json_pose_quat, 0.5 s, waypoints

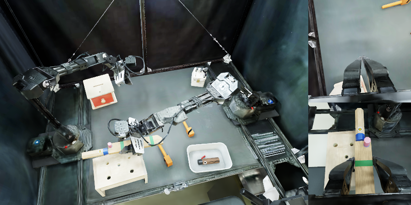R -154 217 179, 1 74 -68, 100 1 2, 42. L 214 122 158, -5 -53 -85, -99 11 -1, 0. Camera -510 150 905, 60 -13 -79, -22 -97 -1
{"right": {"position": [-0.154, 0.217, 0.179], "rotation": [0.278, -0.642, -0.652, -0.291], "gripper": 0.042}, "left": {"position": [0.214, 0.122, 0.158], "rotation": [0.205, 0.639, -0.717, 0.188], "gripper": 0.000}}

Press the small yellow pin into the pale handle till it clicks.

{"right": {"position": [-0.175, 0.230, 0.179], "rotation": [0.301, -0.618, -0.669, -0.283], "gripper": 0.025}, "left": {"position": [0.213, 0.123, 0.159], "rotation": [0.206, 0.638, -0.718, 0.186]}}
